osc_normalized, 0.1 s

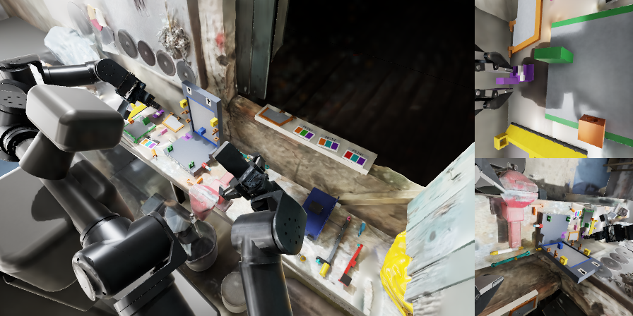R 334 -180 244, 32 73 -60, 92 -11 36, 107. L 493 455 43, 50 4 -86, -8 100 0, 25. Camera 12 -461 824, 48 41 -77, 65 -76 0

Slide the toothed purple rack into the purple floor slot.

[0.000, 0.000, 0.000, 0.000, 0.000, 0.000, -1.00, 0.002, -0.002, -0.003, 0.000, 0.000, 0.000, 0.55]
